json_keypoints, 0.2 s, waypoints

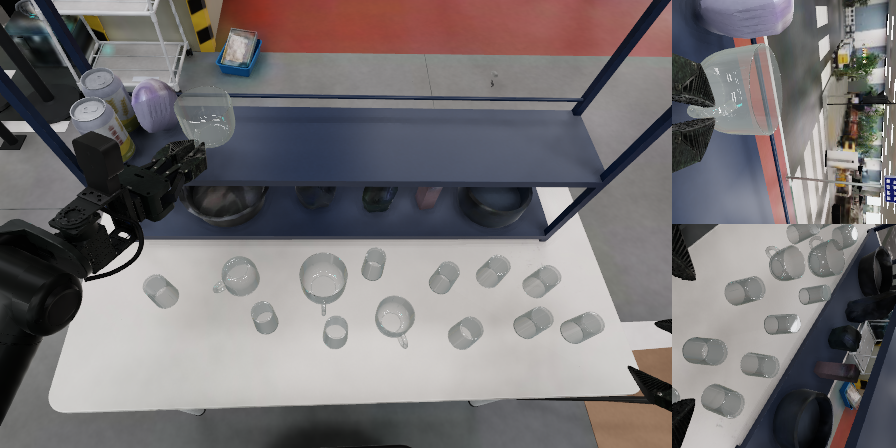R 281 -479 223, 58 52 -63, 67 -74 1, 95. L 622 228 298, 88 -40 -26, -42 -91 0, 10. Camera 148 16 849, 49 -5 -87, -3 -100 3
{"right": {"points": [211.9, -541.6, 298.9, 242.7, -436.8, 223.1, 319.8, -521.7, 223.8]}, "left": {"points": [516.5, 277.0, 329.0, 615.4, 214.7, 297.8, 628.1, 242.2, 297.8]}}

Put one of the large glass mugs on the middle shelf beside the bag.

{"right": {"points": [212.3, -542.6, 298.1, 243.6, -436.8, 223.9, 320.8, -521.5, 224.2]}, "left": {"points": [516.0, 276.1, 324.0, 616.5, 218.6, 290.9, 624.9, 236.8, 290.9]}}
